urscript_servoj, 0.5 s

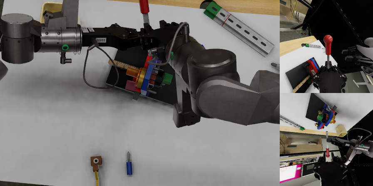R joints 78 39 -88 -117 -54 -22 62, 444 -6 298, 57 33 -75, -35 93 15, 24. L joints -31 40 48 -85 -77 36 -32, 450 12 219, 19 -94 -27, -58 -33 74, 8. Camera 149 -7 1087, 20 2 -98, 10 -99 0
servoj([1.3615, 0.6876, -1.5331, -2.0406, -0.9410, -0.3838, 1.0836]) # right
rq_move(169) # right
servoj([-0.5362, 0.6970, 0.8440, -1.4897, -1.3486, 0.6367, -0.5511]) # left
rq_move(226) # left

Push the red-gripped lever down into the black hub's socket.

servoj([1.3742, 0.6600, -1.5846, -1.9915, -1.0074, -0.4077, 1.0172]) # right
rq_move(166) # right
rq_move(255) # left
